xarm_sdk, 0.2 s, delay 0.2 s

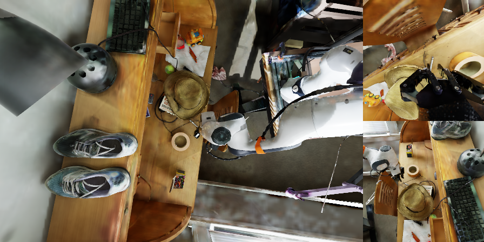R 608 141 83, 9 -15 -99, 72 69 -4, 28. Camera 718 148 944, -1 -6 -100, -99 12 0
arm.set_servo_cartesian([608.1, 140.5, 83.0, -177.7, 9.6, 134.1])
arm.set_gripper_position(280)

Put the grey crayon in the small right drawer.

arm.set_servo_cartesian([611.5, 163.6, 73.0, -175.8, 35.9, 124.2])
arm.set_gripper_position(228)
